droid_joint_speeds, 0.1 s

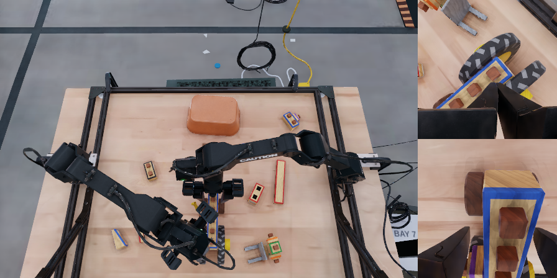R joints 5 134 119 -73 -19 97, -102 -5 97, -33 1 -94, -2 -100 0, 53. L joints -31 116 104 -51 -9 15, -227 22 175, -9 -47 -88, -74 62 -25, 0. Camera -298 -4 1021, 41 1 -91, 0 -100 -1

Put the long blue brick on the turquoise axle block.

[-0.06, -0.03, 0.29, -0.32, 0.00, -0.06, 0.33, -0.02, 0.20, -0.05, 0.22, -0.15, 0.10, 0.99]
